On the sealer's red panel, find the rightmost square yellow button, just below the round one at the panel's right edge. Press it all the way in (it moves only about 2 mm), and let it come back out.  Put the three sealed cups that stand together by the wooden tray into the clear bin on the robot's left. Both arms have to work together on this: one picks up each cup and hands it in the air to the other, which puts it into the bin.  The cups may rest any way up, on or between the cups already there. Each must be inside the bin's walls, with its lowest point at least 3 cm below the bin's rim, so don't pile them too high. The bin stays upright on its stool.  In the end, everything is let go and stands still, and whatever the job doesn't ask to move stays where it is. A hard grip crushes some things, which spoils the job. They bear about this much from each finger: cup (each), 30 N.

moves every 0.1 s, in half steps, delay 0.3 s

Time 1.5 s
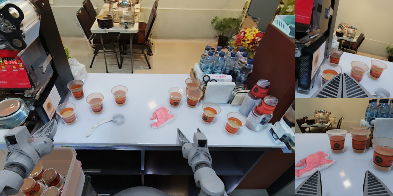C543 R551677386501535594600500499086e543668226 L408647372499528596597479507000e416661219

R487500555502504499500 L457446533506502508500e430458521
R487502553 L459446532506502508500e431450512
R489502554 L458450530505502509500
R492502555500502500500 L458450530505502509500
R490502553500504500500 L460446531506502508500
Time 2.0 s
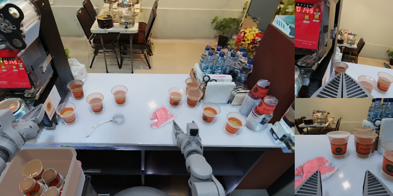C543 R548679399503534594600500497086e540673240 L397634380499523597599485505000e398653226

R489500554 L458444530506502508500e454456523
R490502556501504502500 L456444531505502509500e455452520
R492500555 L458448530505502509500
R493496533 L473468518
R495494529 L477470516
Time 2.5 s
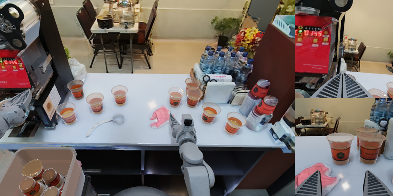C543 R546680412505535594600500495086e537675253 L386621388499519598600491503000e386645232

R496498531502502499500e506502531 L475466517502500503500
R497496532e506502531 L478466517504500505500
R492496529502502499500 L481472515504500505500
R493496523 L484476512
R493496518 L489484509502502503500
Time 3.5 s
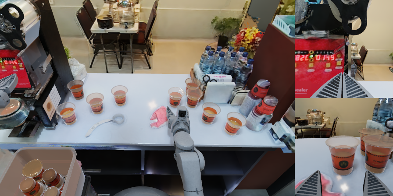C543 R543682425507535594600500492086e535675265 L375609395499515599600497501000e378636238

R497496510 L492488506
R495496509 L494488505502500503500
R495496506 L498494501
R495496504
R495496504
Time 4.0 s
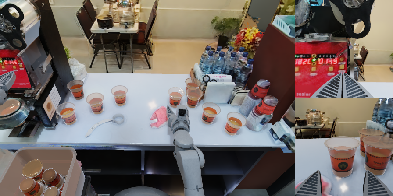C543 R544682427508534594600500492086e536675267 L373607396499514599600498501000e377634239

R495496504
hold
hold
hold
hold
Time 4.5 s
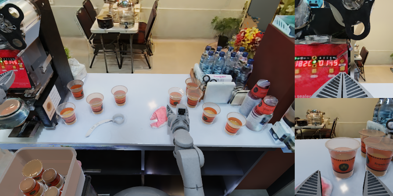C543 R543681427508534594600500492086e536675268 L373607396499514599600499501000e377634240

R500504507 L500498507500500500507
R501508517 L499496516
R505512536 L496490528
R509516551 L496486538
R508516557 L496486538
R507514552 L498486530
R506510541 L496490521
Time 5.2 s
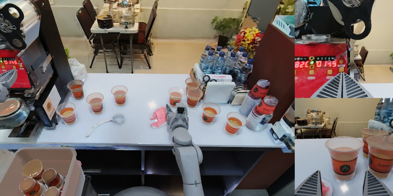C543 R543684432507534594600500492086e536674271 L373607400499514599600499501000e376632242

R506508534 L495492514
R506508528 L496494511
R507506525 L496496508
R506504521 L495496506
R505504516 L495498506
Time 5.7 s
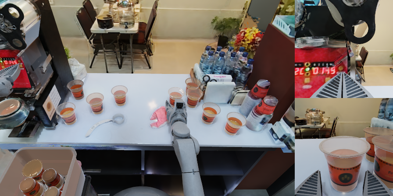C543 R544687443507534594600500492086e537673280 L374606406500514599600499501000e374630247

R504504512 L496498505
R506502511e511500511 L497496502
R506502511e511500511 L495496504
R506502511 L495496504
R501504512 L495496504
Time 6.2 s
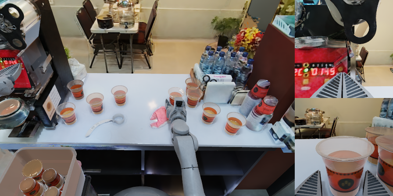C543 R544689447507534594600500492086e537672284 L374606408499514599600499501000e373629248

R502502509 L497496502
R502500503500502500495 L497498502
R501500502500502500495 L496498501
R500500500500500500493 L496496501
R500498500500500500493 L496496501
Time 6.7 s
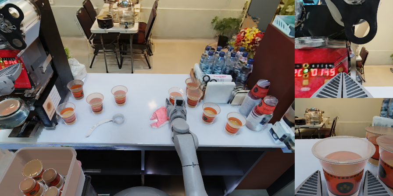C543 R545689449508534594600500492085e538672286 L374606408499514599600499501000e373629248

R500498500500500500493 L497496500
R500500500500500500493
R500500500500500500493
R500500500500500500493
R502500499500500500493
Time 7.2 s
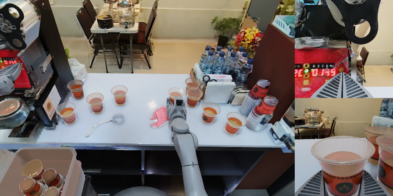C543 R545689450508534594600500491071e538672286 L373606408499514599600499501000e373629248

R502500499500500500495
R502500499500500500495
R502502499500500500507
hold
hold
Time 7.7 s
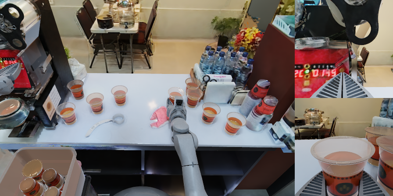C543 R545689450508534594600500492067e538672286 L373606408499514599600499501000e373629248

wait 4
L500500503
hold
L500502503
L501504504
L499502506
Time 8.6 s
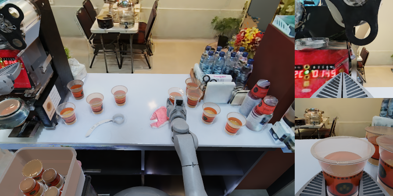C543 R545689449508534594600500492067e538672286 L373605408499514599600499501000e373629248

L498500504
L498500504
L498500504
L498500504
L498500504
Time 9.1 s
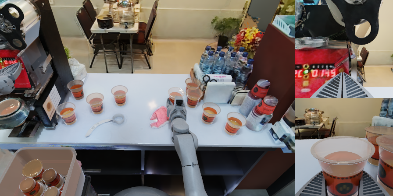C543 R545689449508534594600500492067e538672286 L373606409499514599600499501000e373628249

L498500504
L498500504
L498500504
L496500505
L496500505
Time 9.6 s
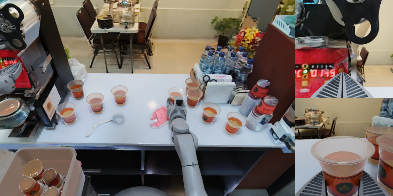C543 R545689449508534594600500492067e538672286 L373606410499514599600499501000e373628249

L496500505
L500500500
hold
L499500498
hold
hold
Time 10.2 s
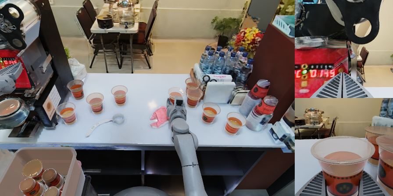C543 R545689449508534594600500492067e538672286 L373606410499514599600499501000e373628249

R491488495 L498498484
R480478487 L498492468
R459472473 L514504456496504501500
R446468466498496501500 L529514450493510500500
R451474469498494501500 L527516459493508500500
R452484467498490501500 L539528472491510502540
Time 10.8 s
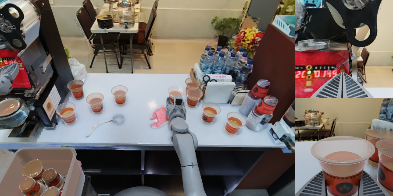C543 R543686448508533594600500491067e537672285 L373604406499513599600500501000e374629247

R443492458500486500500 L557538479488516504540
R439496456500484500500e518512468 L561542481486518505540
R440502458497482500500e522512470 L561542484486518505540
R443504458497480500500 L562542485486518505540
R437504458500480500500 L560542486486518505540e491466489
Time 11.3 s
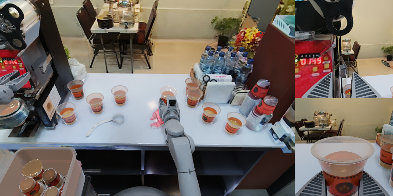C543 R530680439501533594600501499067e536673279 L383610397508521597600502491040e375629241

R457506470500488500500 L538528491491512505540e493468488
R456504469498486501500 L543532490491512505529
R444500463500482503500 L556536487489516506513
R436504456498480501500 L565542486486518505500
R456506469500486500500 L541532491491512505500
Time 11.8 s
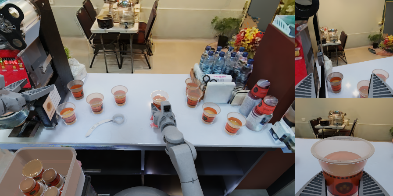C543 R518680431488533594599500513067e540675272 L397619394520531593597504477111e373623240

R456504469500486500500 L543530490491512505500e493470500
R444502463498482501500 L554538488489516506500e491462505
R434500457498480501500 L565542486486520505500
R457504470500488500500 L543530490491512505500
R456504469498486501500 L540530492491510505500
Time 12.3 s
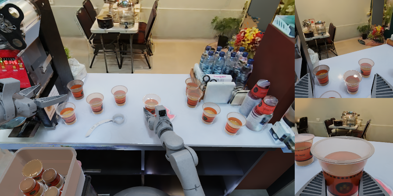C543 R506680423475533591597500526067e544677268 L409627391530540587593506465118e372618241

R442500461498482501500 L554538488486516505500
R436502456500480500500 L563542484486520505500
R458504469500486500500 L541528488491512505500
R458500469498486501500 L540528492491510505500
R442498461500484503500 L554538488489516506500
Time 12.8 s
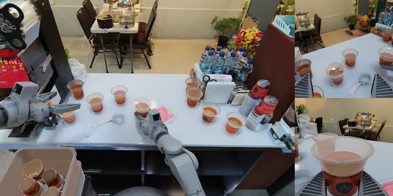C543 R494679414463533587592500539066e548677265 L423635387540549577588505452118e370611245

R435502454500480500500 L560542486488518507500
R456502469500486500500 L540524492491512505500
R457498470500486500500 L543524490492512503500
R442496461500482503500 L555534486488516504500
R437494458500480503500 L563540484486520505500
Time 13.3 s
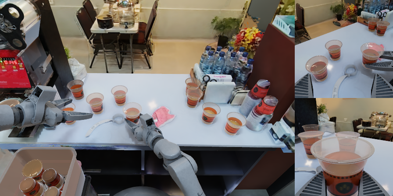C543 R483680406452533582586500551066e552678263 L434643385546558567581504441118e369605251

R458494472501488502500 L542524493492512503500
R462494476501488502500 L536522498494508502500
R459494473500488500500 L536528500494508502500
R459496473500488500500 L533526500495508504500
R466496478500490500500 L528520501497506502500
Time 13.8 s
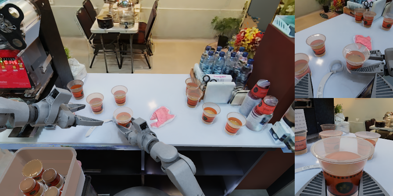C543 R472680398442532575579500561066e554678262 L446651382551565557573501432118e369597259

R471498482501490502500 L523516500496506501500
R476498486501492502500 L516512501
R480498487 L514512502
R481498489498496501500 L512512503
R485496491498496501500 L510498507501502502500
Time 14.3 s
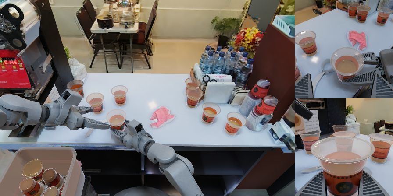C543 R465680393436532570574500567066e555678263 L453656382553568551570500428118e370592265

R484496489498494501500 L509494508
R483498488 L508484514
R484500489500496500500 L509498508
R485500491 L506496508
R491498495 L504496505
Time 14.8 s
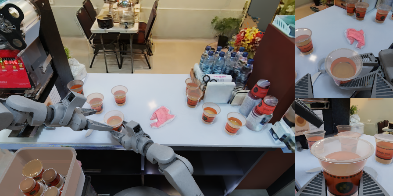C543 R462679392434532568572500569066e556678264 L455660382553569549569499427118e371593268

R493496498 L504496502
R494496499
R496498498
R496498498
R496498498
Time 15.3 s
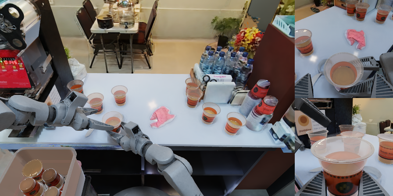C543 R461680390434532568571500570066e556678263 L456660383553569550569500427118e371593269

R496498498
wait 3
L504504505
L508508507
L515504519
L521510524
L516488528507502500500
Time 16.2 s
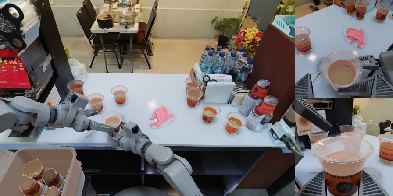C543 R460679390433532567571500570066e556678264 L457662383553569549569499427118e371594270

L512476529507502500500e497514520
L510498520e497530522
L510488523506500501500
L507490520
L504500512e500550513
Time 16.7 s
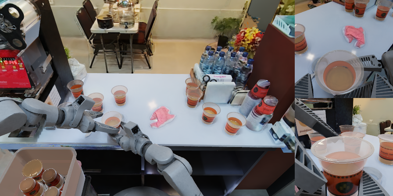C543 R460679390433532567571500570066e556678264 L461667385554570548568498427118e371597276

L503500510e500558513
L511504504
L509504505
L505506506
L500504507e503528508
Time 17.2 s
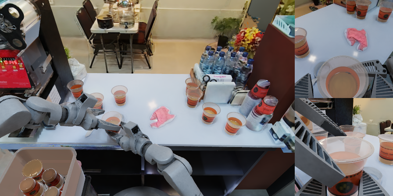C543 R460679390433532567571500570066e556678264 L463667389553569549568499427118e370606280

L498502504501500502495e502526503
L502500499500500500495
L500502500500500500493
L498502501500500500493
L498502501500500500493
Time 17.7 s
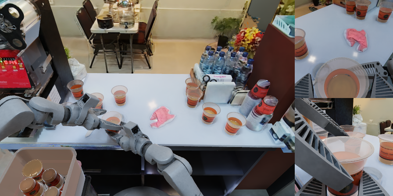C543 R460679390433532567571500570066e556678264 L464668389553569549568500427115e371610282

L500500500500500500493
L500500500500500500493
L498500501500500500493
L499500498500500500493
L500500497500500500493
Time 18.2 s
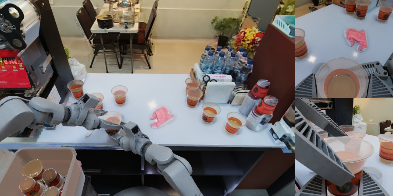C543 R460679390433532567571500570066e556678264 L464668389553569549568500427101e371610282

L502502499500500500493
L502500499500500500495
L502500499500500500495
L502500499500500500507
hold
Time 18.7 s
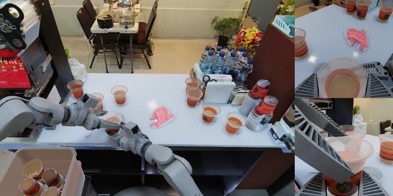C543 R460679390433532567571500570066e556678264 L463668390553568550568500427097e371611282

hold
hold
R500500500500498500521
R500500500500498500521
R501500502500500500512
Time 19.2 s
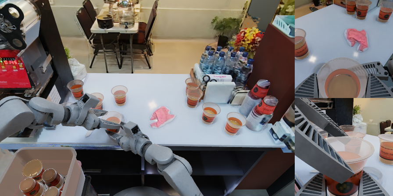C543 R460679390433532567571500570066e556678264 L463668390553568550568500427097e371611282

hold
hold
hold
hold
R513502490
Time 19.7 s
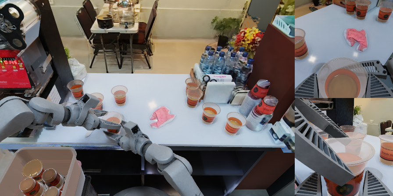C543 R460679390433532567571500571086e556678263 L464668389553569550568500427097e371611282

R523502480
R540502467500502500500
R556502462500504500500
R542506465
R543508484497510500500 L486502495
R561504504497518500500 L475504491500498500500
R554506504497516500500 L475510491e497508477
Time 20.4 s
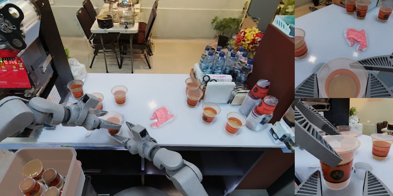C543 R469678386435531569572500569086e561677256 L464668389553569550568500427097e371611281

R551506511497518500500 L460518481497496500500e497518460
R561504524499524498500 L444516473499494498500
R558504523499524498500 L445534464494494499500
R557504522497522500500 L450540458494496499500
R560504525497522500500 L441528462497496500500
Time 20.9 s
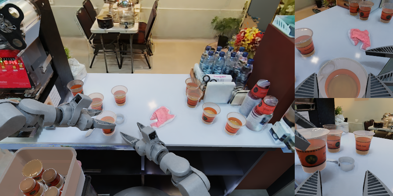C543 R483678388445532577582500558086e561676249 L456666388552567553570502429097e370612274

R561502526500524500500 L441532460496494498500
R562502525500524500500 L439530461496494498500
R562502525497524500500 L439526464496494498500
R561504526497524500500 L440522465498494497500
R561500526500524500500 L437520468499494498500
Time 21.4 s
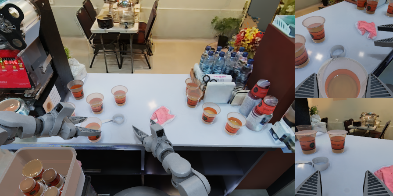C543 R498678395462532587592501540086e555676246 L440670381549567555574501433097e370617258

R562500528500524500500 L436520466499494498500e506498442
R562500528499524498500 L434520467499494498500
R562500528499524498500 L434522467497494500500
R562498528500524500500 L434518467499494498500
R562500528498524501500 L434516470499494498500
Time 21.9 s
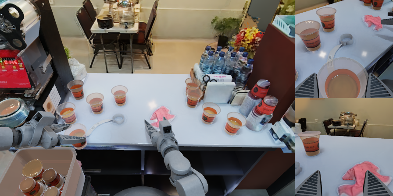C543 R514678402481533593598501520086e547676246 L423673373547567558577501436096e371620244

R560496529500524500500 L434516470499494498500
R560498529499524498500 L432514471500494500500
R562498528499524498500 L432514471500492500500
R563496530500524500500 L434522470500494500500
R563496530500524500500 L435528472
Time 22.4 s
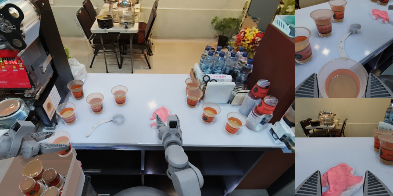C543 R529678409501533594600501498086e539675250 L406677366545567559580500440096e374620233

R560494529500524500500 L439528474502496499500
R560494532500524500500 L447540480
R560496535500526500500 L453552481
R553494533500524500500 L461552482
R541498534500518500500e498496547 L474548490e497492502
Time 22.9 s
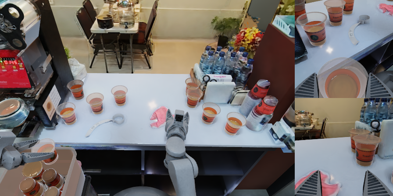C543 R545678416521534591597500477086e531673258 L391683359542566562583500444096e376620227

R531502534502516499500e510500545 L489544496e496492505
R526500530502514499500 L496538498
R520500525502510499500 L496530501
R513500520501508502500 L493522500
R513500513e512502519 L494514502
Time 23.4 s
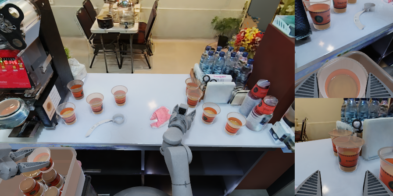C543 R557680423538535586592500460086e528672269 L384696356542566562583499444096e377620226

R509498511502504499500e518504517 L495512504
R509498511 L495512504
R500500513500502500500 L497510502e496492505
R501500512500504500500 L498510504e495490504
R503500510 L501510502
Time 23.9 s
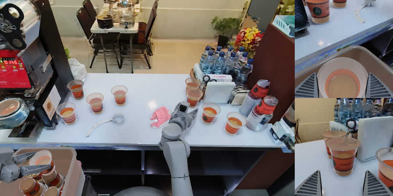C543 R561681427543534584589500454086e528671275 L384701356543566562583499444096e377622227

R505500509500504500500 L501508502
R508500507 L500506503
R504498505e508502507
R503496500 L501498504
R498496501 L501498504
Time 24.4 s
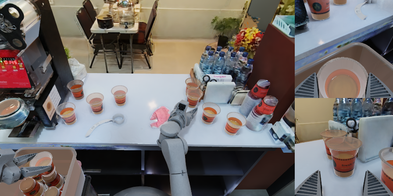C543 R561682430545535582588500452086e528671277 L383704356542567562583499444096e376621228

R496496501 L501498504
R496496501
R498496501
hold
hold
